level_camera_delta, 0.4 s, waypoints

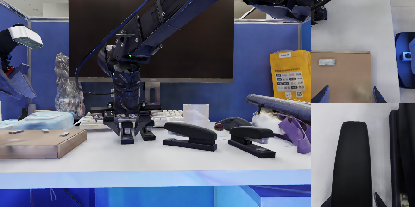R -74 97 533, -8 82 57, 99 -2 17, 40. L -255 -1 398, 71 71 1, 3 -2 -100, 46. Camera 117, 0 4 100, 100 0 0

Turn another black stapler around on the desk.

R499498499499500500501 L500500500500500500501
